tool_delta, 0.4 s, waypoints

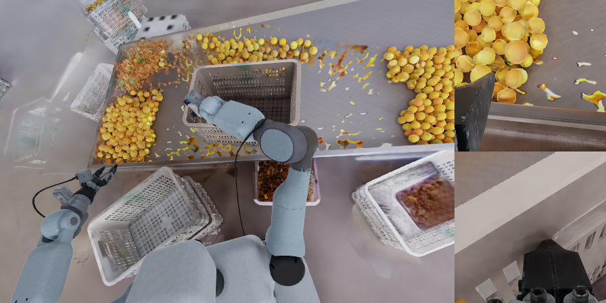R -383 809 559, -56 65 52, 67 -1 74, 0. L -728 711 245, -7 56 83, 100 0 8, 65. Camera 1429, -23 91 34, 97 25 0

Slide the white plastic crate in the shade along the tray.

R520462523503501499500 L500500500500500500501
